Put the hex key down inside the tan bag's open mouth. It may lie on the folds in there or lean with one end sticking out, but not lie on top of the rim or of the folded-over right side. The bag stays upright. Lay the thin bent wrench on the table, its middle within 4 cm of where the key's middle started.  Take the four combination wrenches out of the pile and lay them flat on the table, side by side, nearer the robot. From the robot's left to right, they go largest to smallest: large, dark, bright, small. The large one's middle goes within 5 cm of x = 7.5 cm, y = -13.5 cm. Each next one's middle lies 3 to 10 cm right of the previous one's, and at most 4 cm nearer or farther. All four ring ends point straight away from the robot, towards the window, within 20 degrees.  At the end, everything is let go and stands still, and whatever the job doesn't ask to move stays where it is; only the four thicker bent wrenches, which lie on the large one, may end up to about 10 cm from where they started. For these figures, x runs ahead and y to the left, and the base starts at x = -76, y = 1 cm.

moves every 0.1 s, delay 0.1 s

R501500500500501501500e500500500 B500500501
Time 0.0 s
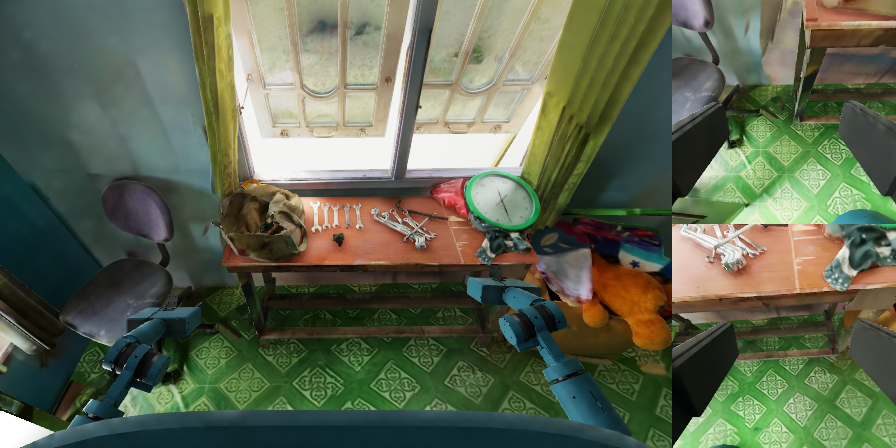C545 R601692385500568574600504497072e607651254 L390703370496568573600502503072e389654239 E500545

R506499497499504502500e500500499 L503497503
R512498495498507504500e500500499 L503496503
R517497494498510507500e500500500 L502498502
R522497491497514508500e500500500 L502498502
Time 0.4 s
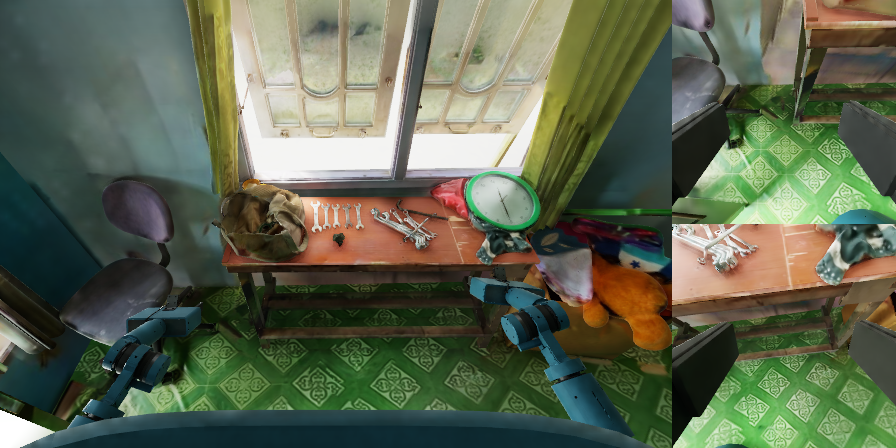C545 R605692383502569572599508490072e607651254 L390703370496568573600502503072e389654239 E500545

R526496489496516509500e500500500 L502498501
R530495486496519511500e500500500 L502498501
R532495483496522513500e500501500 L502498502
R534495480496524514500e500501499 L502498502
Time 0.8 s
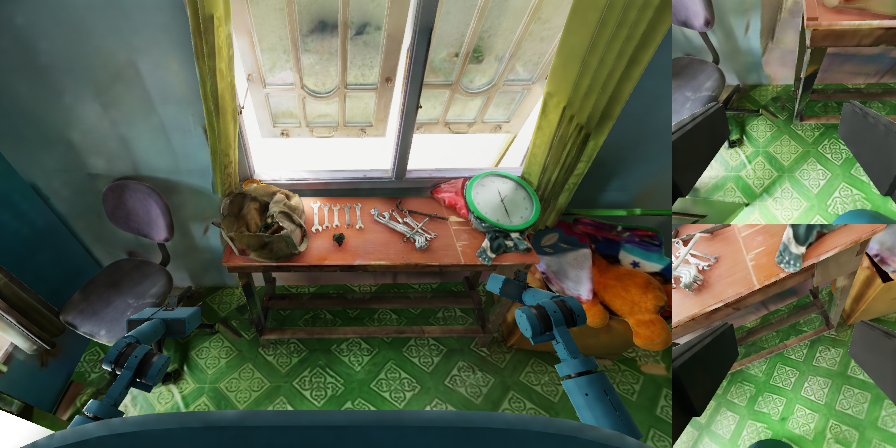C545 R616691378509574566591521463072e606652254 L390704370496568573600502503072e389654239 E500545

R536495476496526514500e499501499 L502498502
R536495472496529515500e499501499 L502498501
R535495468497531516500e499501499 L502498502
R534495465497532516500e499501499 L501499501
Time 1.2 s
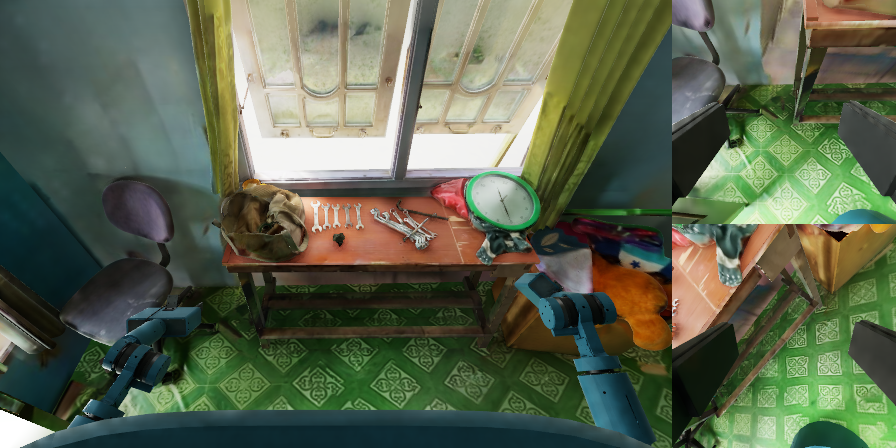C545 R631689367517581556561535429072e606652254 L390704370496568573600502503072e389654239 E500545

R533496461496533516500e499501500 L501498501
R530496459497534516500e498501501 L501498501
R526496457497535515500e498501500 L501499501
R523497453497535515500e498501500
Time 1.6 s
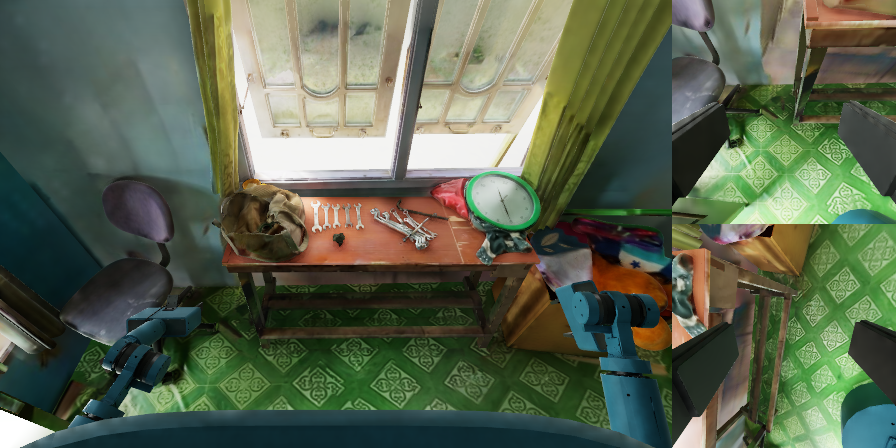C545 R644688350522589541509540409072e605652254 L390704370496568573600502503072e389654239 E500545

R519496454498535514500e498501500 L501499501
R516497452497536514500e498501501 L501499501
R512497453496535513500e499500501 L502499501
R508497453496534512500e499501501
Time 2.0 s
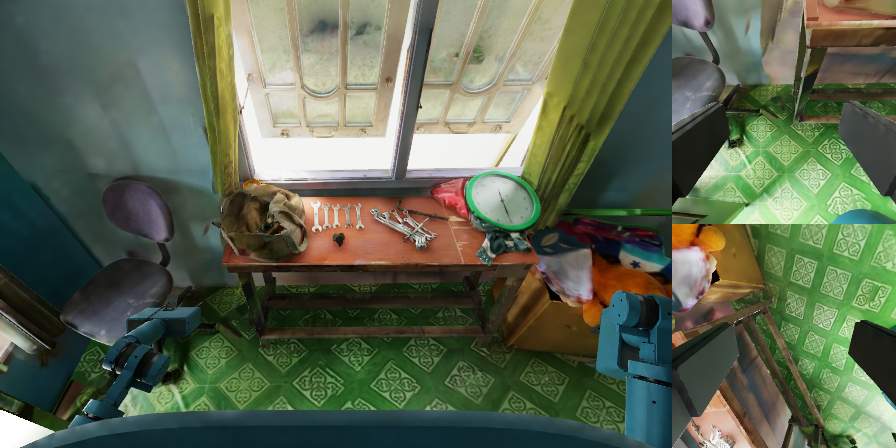C545 R651687330520595524453531417072e604652255 L390704370496568573600502503072e389654239 E500545

R504496455497532511500e498501500
R501496457497531510500e498501500
R499496460496529509500e498501501
R497497463496526509500e498500501
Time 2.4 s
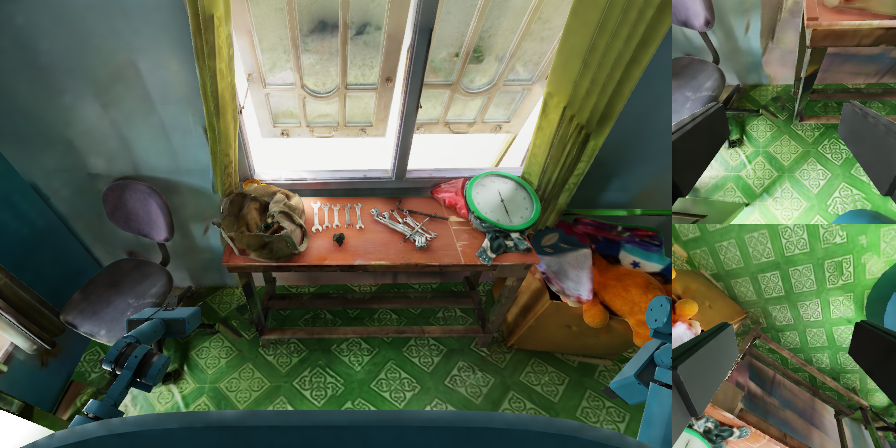C545 R653686311512599511416516448072e603653255 L390704370496568573600502503072e389654239 E500545

R495497467497524508500e498501500
R494497471497521506500e498501499
R494497476496517505500e499500500
R496497481497514504500e500500500
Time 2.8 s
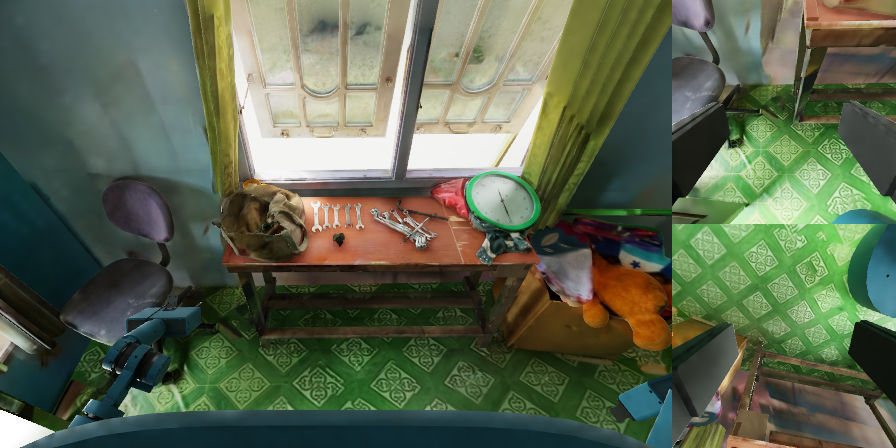C545 R650685298504600502402504479072e603653255 L390704370496568573600502503072e389654239 E500545

R497498487499510503500e500500500
R498499491499506502500e499500499
R500499496e500500500
hold
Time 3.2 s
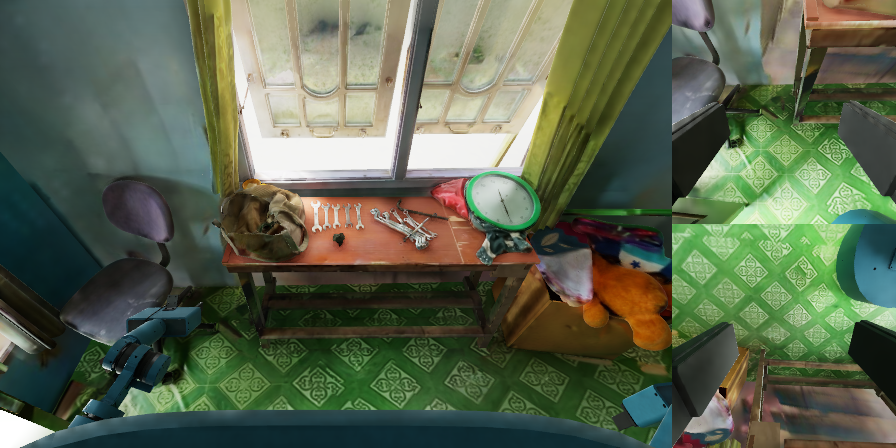C545 R649684293500600500400500491072e602653256 L390704370496568573600502503072e389654239 E500545

hold
R500500498
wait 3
B505500504
B510499508
B515499511
B518499513
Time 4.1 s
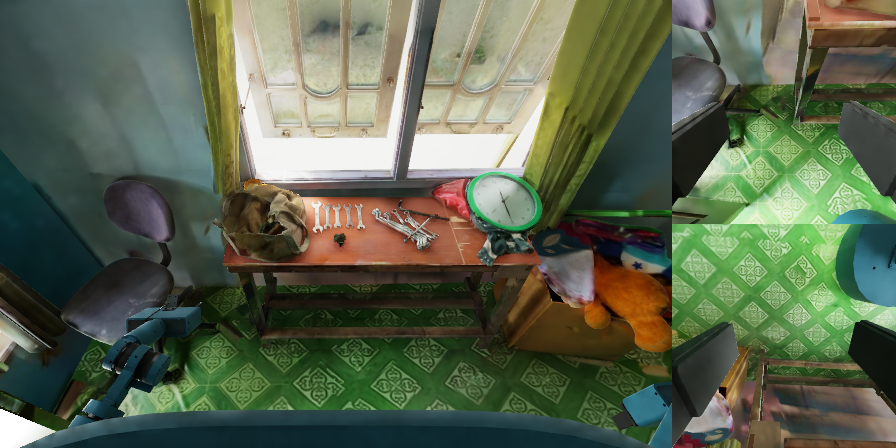C545 R649684294500600500400500491072e602653257 L390704371496568573600502503072e389654239 E500545

B519499514
B519499515
B519499515
B519498515
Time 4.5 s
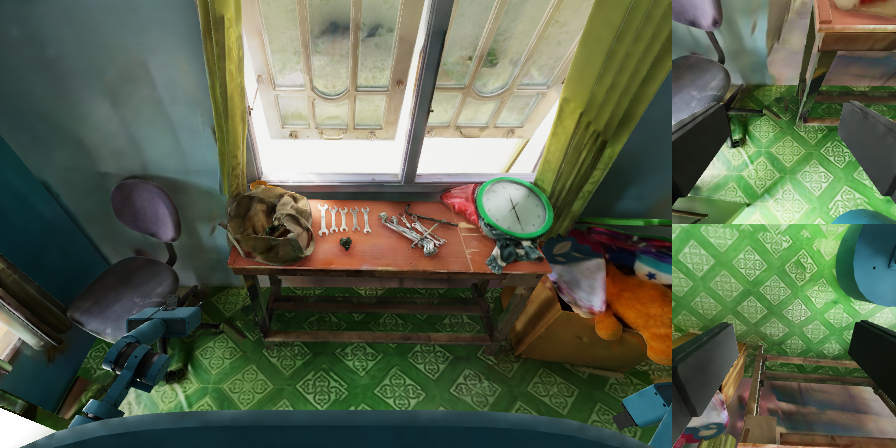C545 R651685295500600500400500491072e605654257 L392705370496568573600502504072e391656239 E500545

B519498515
B519498515
B519499515
B518499515
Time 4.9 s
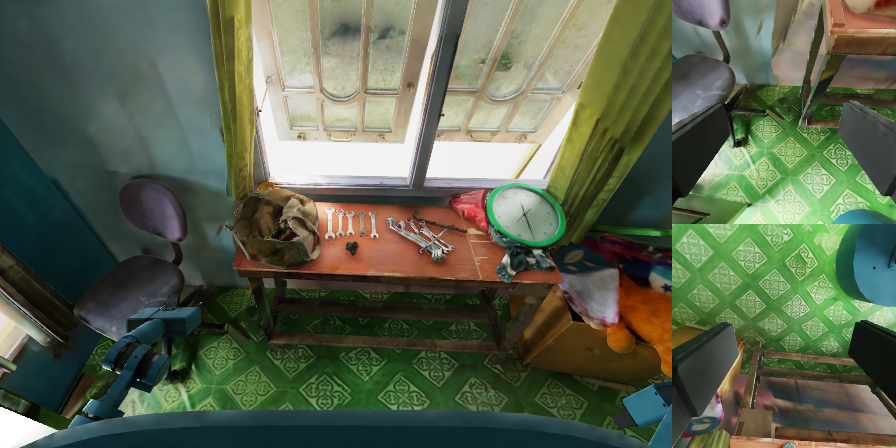C545 R653685294500600500400500491072e607654257 L394704370496568573600502504072e393655238 E500545

B518499515
B518499515
B519499515
B519499515
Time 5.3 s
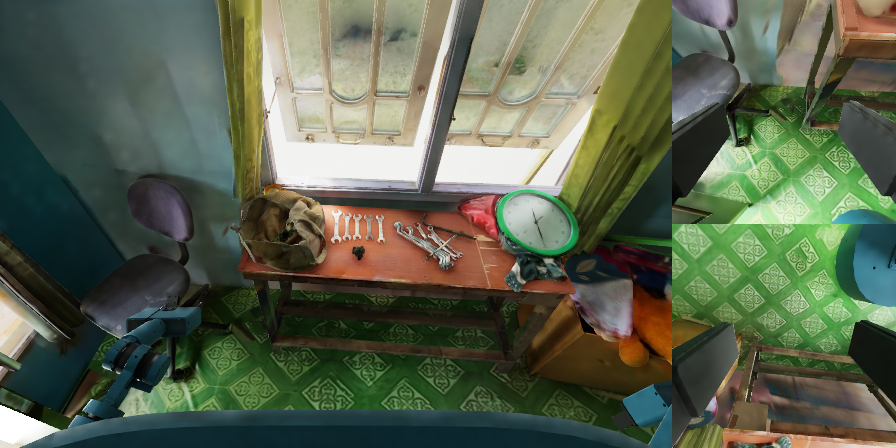C546 R652685291500600500400500491072e606654254 L393705367496568573600502504072e392655235 E500545

B519499515
B519499515
B519500514
B519500515
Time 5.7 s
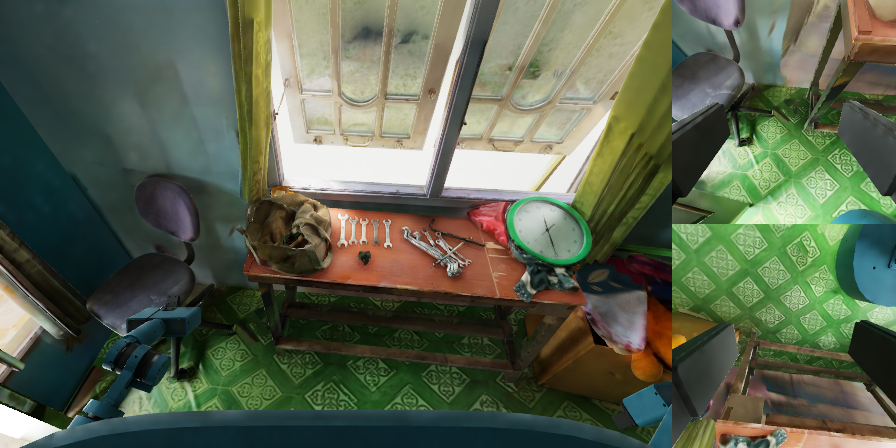C545 R651685294500600500400500491072e605653257 L393704371496568573600502503072e391655239 E500545

B519500515
B519500515
B519500515
B519500515
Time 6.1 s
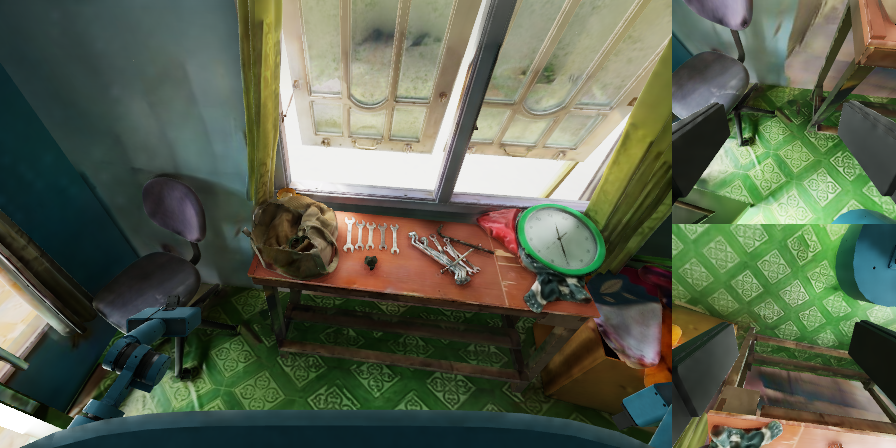C545 R650687292500600500400500490072e604656255 L391706366495568573600502504072e391657235 E500545

B519500515
B519500515
B519500515
B519500514
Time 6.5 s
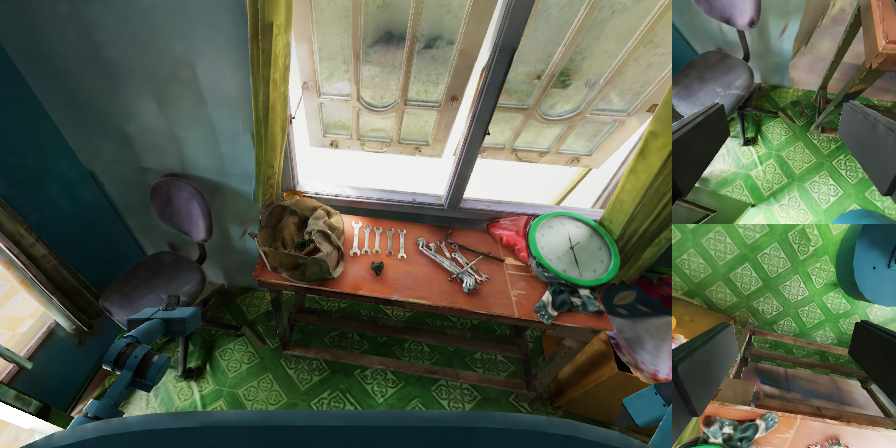C546 R657687297500600500400500491072e611656259 L398706372496568573600502504072e397657241 E500545

B519500514
B519500514
B519500515
B519500515
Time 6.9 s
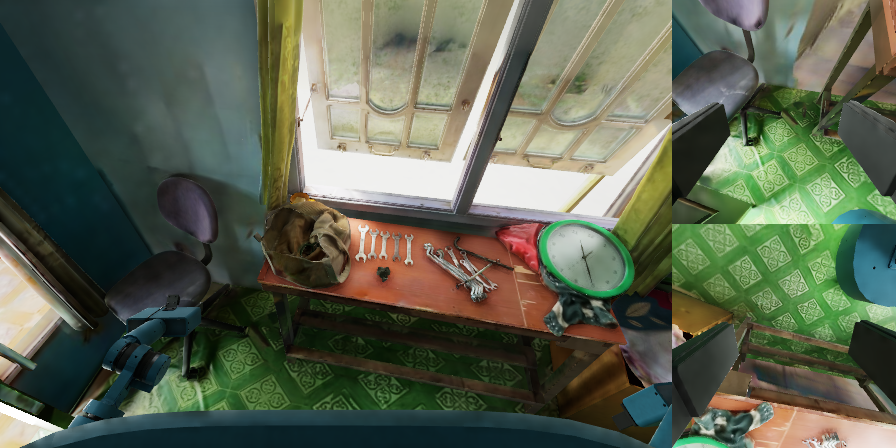C545 R652685295500600500400500490072e606654257 L393705369496568573600502504072e392656238 E500545

B519500515
B519500515
B519500515
B519500515
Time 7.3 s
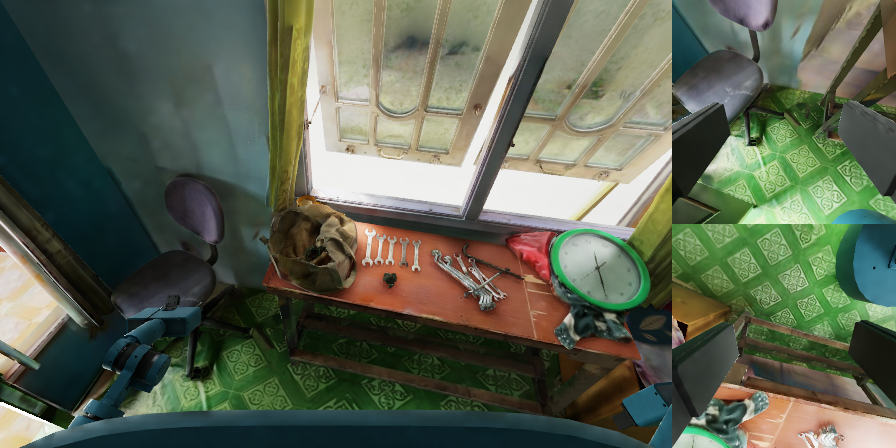C545 R651685293500600500400500491072e605654256 L392704369496568573600502504072e392655237 E500545

B519500515
B519500515
B519500515
B519500515
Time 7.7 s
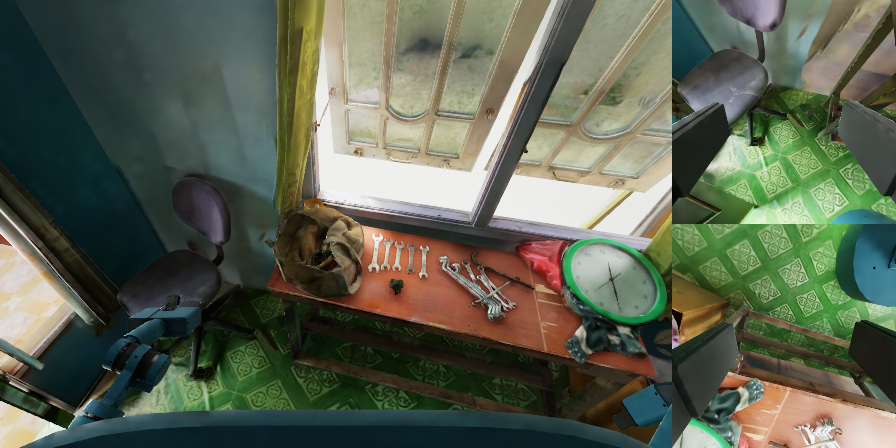C545 R650687294500600500400500491072e604656257 L391706369496568573600502504072e391657238 E500545

B519500515
B519500515
B519500515
B519500515
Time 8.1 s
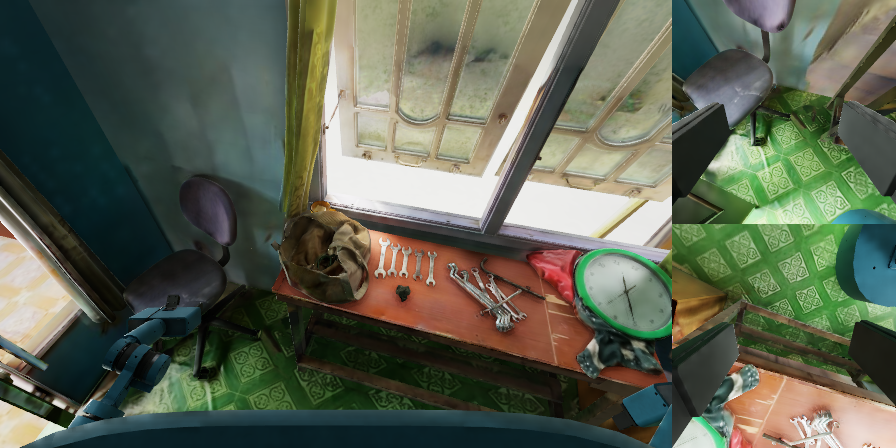C545 R653687294500600500400500491072e607656257 L395706370496568573600502503072e393657239 E500545

B519500515
B519500515
B519500514
B519500514
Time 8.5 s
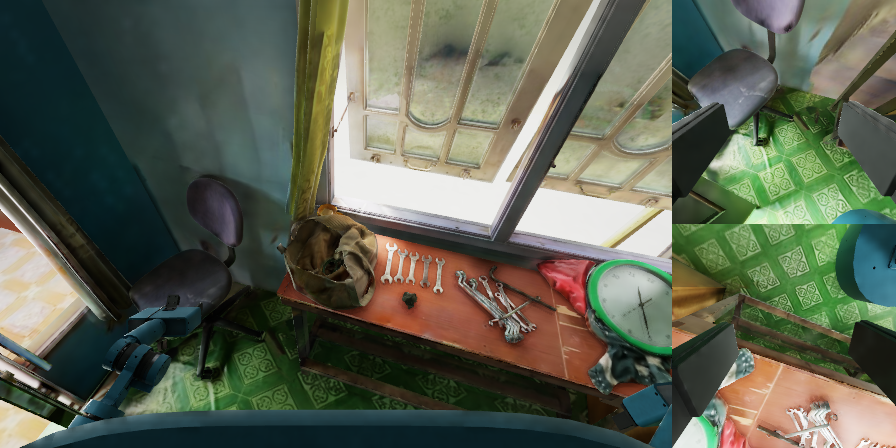C545 R653686298500600500401500489072e608655259 L393705368495568573600502505072e395656237 E500545

B519500515
B519500515
B519500515
B519500515
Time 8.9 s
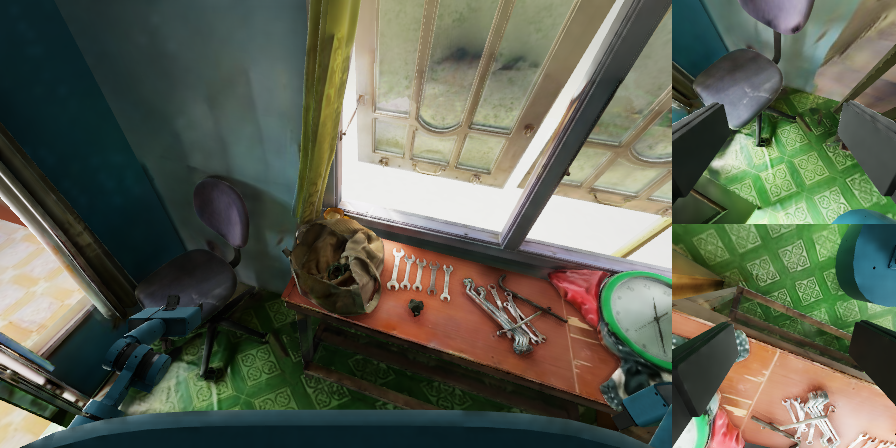C545 R650685293500600500400500491072e604654256 L392705371496568573600502503072e390655239 E500545

B519500515
B519500515
B519499515
B519499515
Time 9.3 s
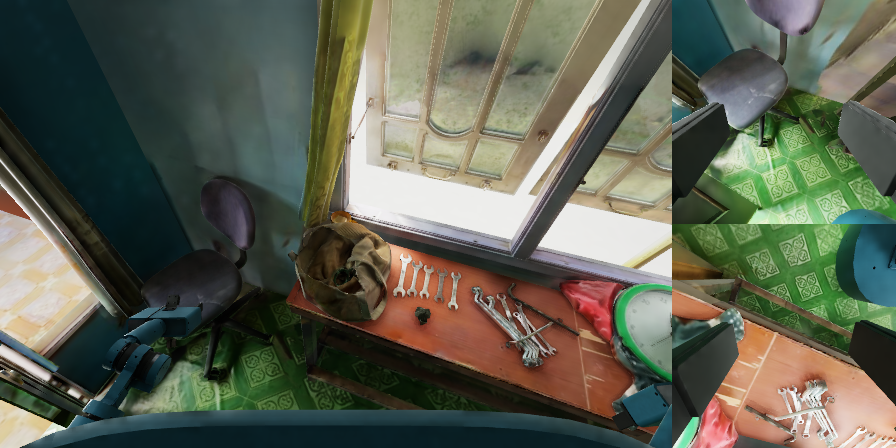C546 R652686293500600500400500490072e606655256 L393706368496568573600502504072e393656237 E500545

B519499515
B519500515
B519500515
B519500514
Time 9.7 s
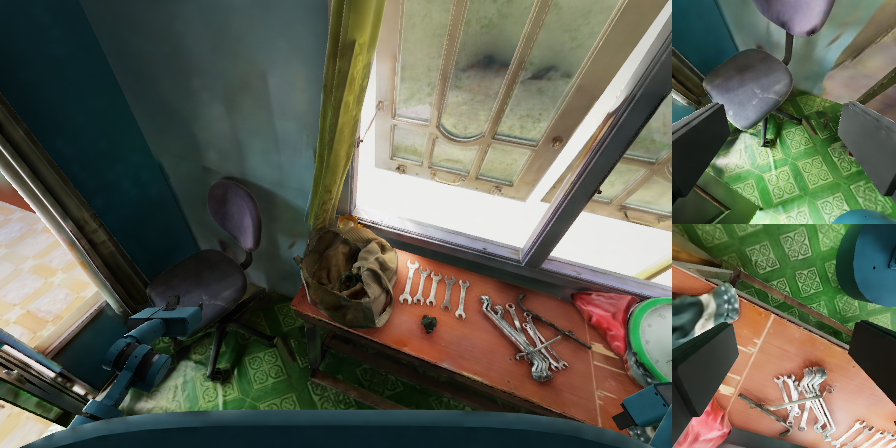C546 R648686291500600500400500492072e602655254 L390706369496568573600502503072e388657237 E500545

B519500514
B519500515
B519500515
B519500515
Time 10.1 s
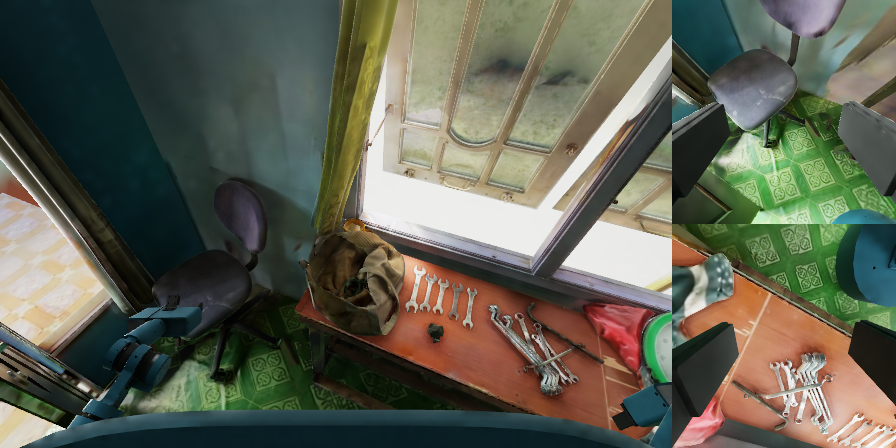C544 R651686296500600500400500492072e604655259 L393706374497568573600502503072e391657243 E500545

B519500515
B519500515
B519500515
B519500515
